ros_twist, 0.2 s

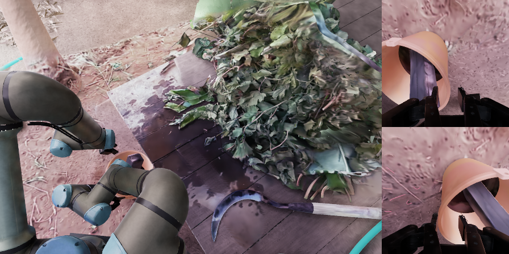R 272 303 -221, 28 -39 -88, 94 31 16, 36. L 473 370 -205, -5 -48 -88, 93 31 -22, 35. Camera 12 14 949, 47 1 -88, 8 -100 3

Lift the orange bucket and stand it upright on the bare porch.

right_twist: {linear: {x: 0.007, y: -0.034, z: -0.071}, angular: {x: 0.03, y: -0.02, z: -0.03}}
right_gripper: {position: 0.036}
left_twist: {linear: {x: 0.001, y: -0.054, z: -0.070}, angular: {x: 0.10, y: 0.00, z: -0.09}}
left_gripper: {position: 0.036}
